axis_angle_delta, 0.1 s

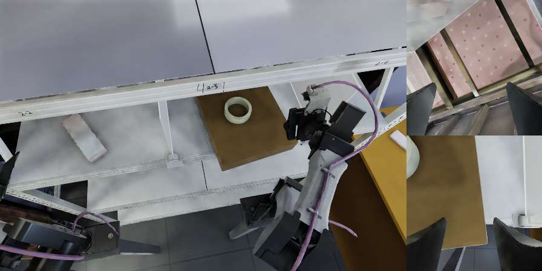R 220 -400 143, 83 2 -55, 3 -100 0, 60. L 231 439 238, 76 3 -65, 36 81 46, 87. Camera -98 -46 808, 44 -8 -90, -18 -98 0

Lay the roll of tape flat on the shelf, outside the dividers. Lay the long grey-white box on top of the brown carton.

right position: 2.0 2.3 -0.8; rotation: 0.47 0.11 -0.87 7.6; gripper: 5.0
left position: 0.4 -0.9 -1.7; rotation: 0.85 0.25 -0.46 9.7
